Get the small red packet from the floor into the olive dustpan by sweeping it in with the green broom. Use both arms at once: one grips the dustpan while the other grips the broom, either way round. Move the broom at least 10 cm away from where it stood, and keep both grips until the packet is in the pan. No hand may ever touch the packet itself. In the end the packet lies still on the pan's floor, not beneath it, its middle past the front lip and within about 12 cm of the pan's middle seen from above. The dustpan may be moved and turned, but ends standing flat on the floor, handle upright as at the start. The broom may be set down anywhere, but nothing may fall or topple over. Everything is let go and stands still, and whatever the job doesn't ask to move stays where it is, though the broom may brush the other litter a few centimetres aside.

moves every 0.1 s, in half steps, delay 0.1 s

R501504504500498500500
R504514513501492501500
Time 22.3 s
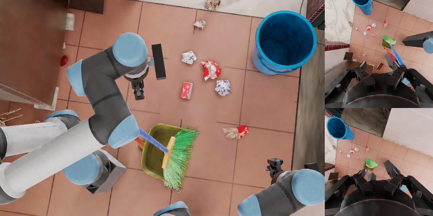C580 R580797241499600499517500401085 L484798319499600501515501401085

R508530526504482502500
R510550540506472503500
R510568554506462503500
R508584567507454504500
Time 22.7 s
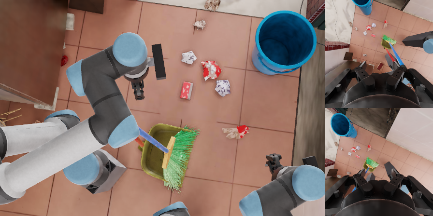C580 R582802246498600502528502404085 L484798319500600501515501401085

R502598575510448505500
R495610582511440503500
R482622586513434505500
R469632587514430503500
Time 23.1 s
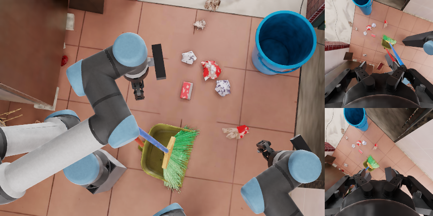C580 R583819260495600507559509419085 L484798319500600501515501401085

R454640585515426505500
R440646579517422500500
R425648572518420502500
R411648563520420501500
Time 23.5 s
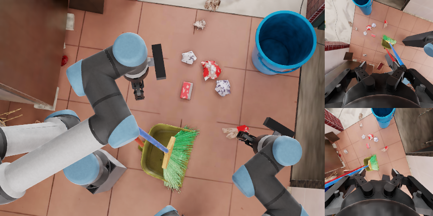C580 R575844275490598514589516456085 L484798319500600501515501401085

R398644550520420501500
R387638535521418499500
R379632521521420499500
R372622508521422499500
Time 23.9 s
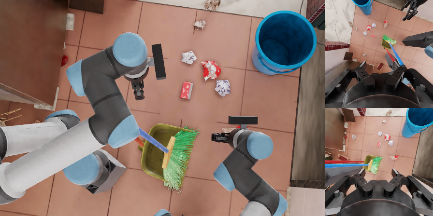C580 R557869284482596520598517508085 L484798319500600501515501401085

R370612494521426499500
R373598483521428499500
R379586471521434499500
R386574464521438499500
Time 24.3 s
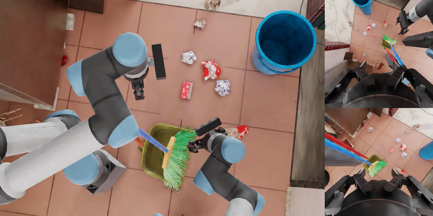C580 R535888284473593523584511553085 L484798319500600501515501401085

R395562459518444499500
R406550459517450500500
R420540460514460500500
R434532463511468500500
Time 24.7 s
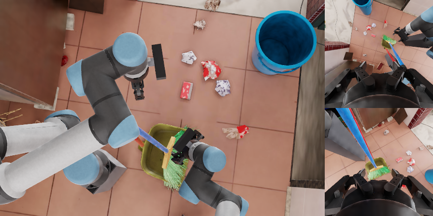C580 R518898278465591524561502579085 L484798319500600501515501401085

R451522469508476500500
R469514479506484500500
R483508488501492501500
R492506494
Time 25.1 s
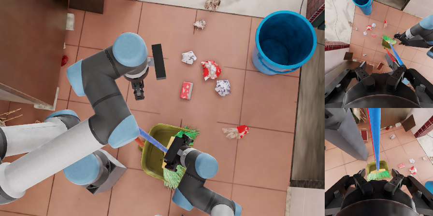C580 R510901274462589525549497587085 L484798319500600501515501401085

R494504494
R496502496
R496502496
R496502496
R496502496
R496502496
R496502496
R497502497
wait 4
R496504501501500501500
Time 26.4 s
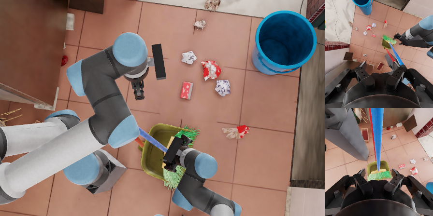C580 R510902273462589524548497587085 L484798319500600501515501401085

R487516512504500507500
R475534526509500516500
R465548536512498524500
R458556537516498529500
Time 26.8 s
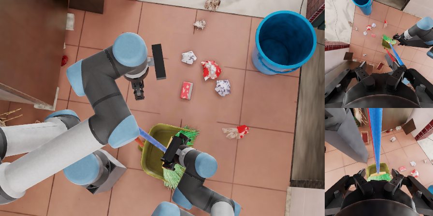C580 R506906276456586527548497587085 L484798319500600501515501401085

R455558531515498530500
R456554523516500529500
R459546514515500527500
R466536508512500522500
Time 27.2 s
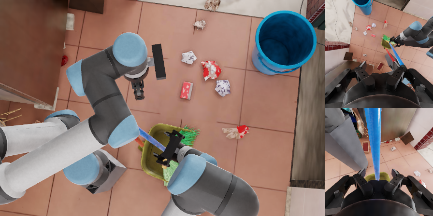C580 R498916281441573534548497588085 L484798319500600501515501401085

R479522504508500514500
R494510503503500506500
hold
R504500502
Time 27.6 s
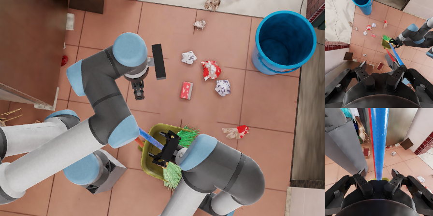C580 R494920281435566537547498588085 L484798319500600501515501401085

R503500503
R503500503
R503500503
R504500502
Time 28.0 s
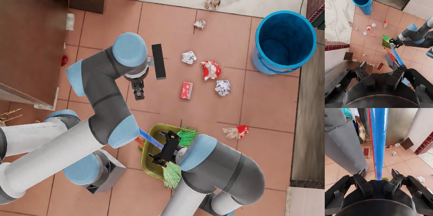C580 R494920282435566537547498588085 L484798319500600501515501401085

R504500502
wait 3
R501500501501500499460
R501500501501500499460
R501500501500500500460
R500500500500500500460
